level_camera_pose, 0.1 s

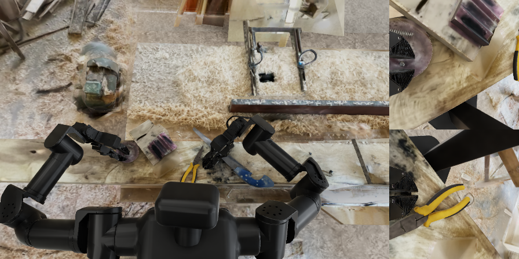R 71 1244 273, -49 71 -51, -72 0 69, 4. L -286 1233 315, 47 87 -17, -35 0 -94, 16. Camera 1263, 2 94 33, 100 -2 0
R518811318451571449428500569004 L428808329547587483465500406016

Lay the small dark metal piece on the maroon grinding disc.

R518806319450570449429499570000 L431802329547587482466499406016
